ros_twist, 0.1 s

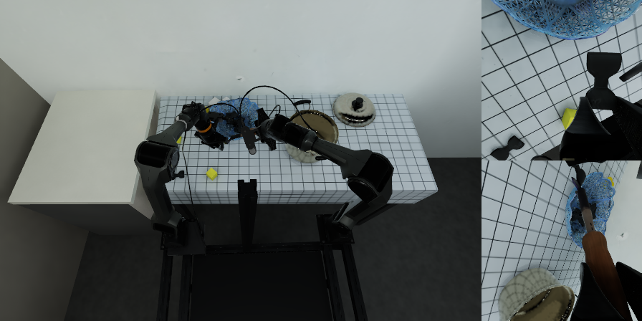R 311 -25 252, 54 20 -82, 76 31 58, 30. L 329 143 117, -2 -27 -96, -40 -88 26, 32. Camera -197 43 1008, 46 1 -89, -3 -100 -2

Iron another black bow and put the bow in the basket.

right_twist: {linear: {x: -0.078, y: -0.094, z: 0.005}, angular: {x: -0.03, y: 0.02, z: -0.12}}
right_gripper: {position: 0.000}
left_twist: {linear: {x: 0.000, y: 0.000, z: 0.000}, angular: {x: 0.00, y: 0.00, z: 0.00}}
left_gripper: {position: 0.000}
